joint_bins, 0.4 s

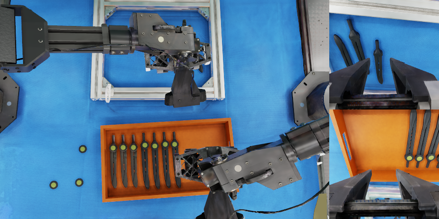R joints 25 13 9 -5 73 -67, -144 -107 116, 12 -3 -99, -6 100 -3, 38. L joints 7 36 -21 9 76 88, 100 -38 76, 15 3 -99, -14 99 1, 29. Camera -162 16 787, 19 -4 -98, 1 -100 4

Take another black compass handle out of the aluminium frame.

132 118 142 128 125 134 148 136 133 127 129 122 136 110
